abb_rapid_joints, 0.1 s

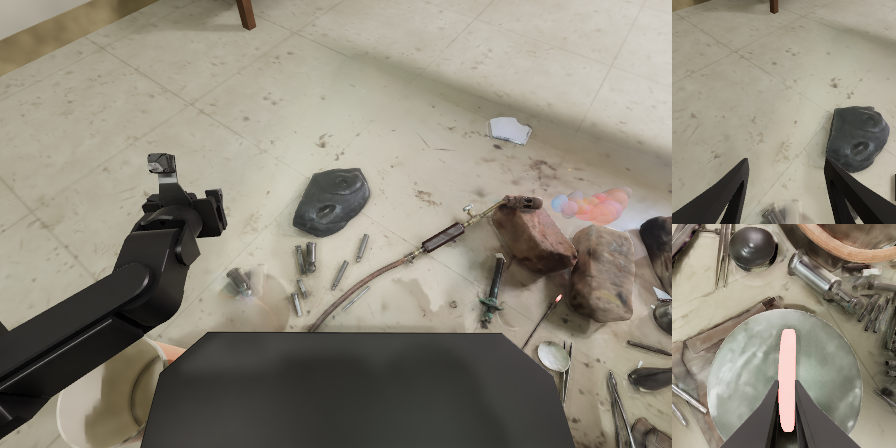R joints 54 33 -16 -60 -85 -2 -6, -10 -645 110, 26 -56 -78, -91 -42 0, 12. L joints 9 -44 -47 116 41 55 -24, 520 269 329, 86 7 -50, 9 -100 1, 58. Torso joints 329. Base. Camera 219 27 765, 49 1 -87, 1 -100 -1
T_ROB_R: MoveAbsJ [53.9,33.4,-15.5,-59.7,-85.0,-1.7,-6.2], vmax, fine, tool0;
T_ROB_R: g_MoveTo 11.6;
T_ROB_L: MoveAbsJ [8.6,-44.2,-46.6,115.5,40.7,55.3,-24.2], vmax, fine, tool0;
T_ROB_L: g_MoveTo 58.4;
Set_torso [328.8];
Set_base [0.0,0.0,0.0];

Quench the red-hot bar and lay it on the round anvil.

T_ROB_R: g_MoveTo 32.3;
T_ROB_L: g_MoveTo 59.4;
